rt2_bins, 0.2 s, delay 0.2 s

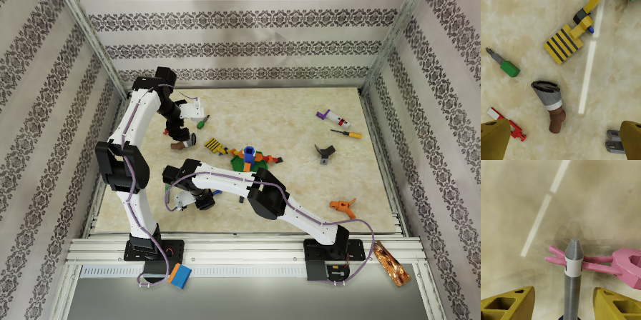R 189 141 25, 9 -7 -99, 90 42 6, 42. L 400 205 195, 15 -26 -95, -98 -12 -12, 80. Camera -173 -11 966, 49 2 -87, 0 -100 -2

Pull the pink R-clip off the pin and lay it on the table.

0 128 128 127 127 129 128 143 128 128 128 128 128 128 33
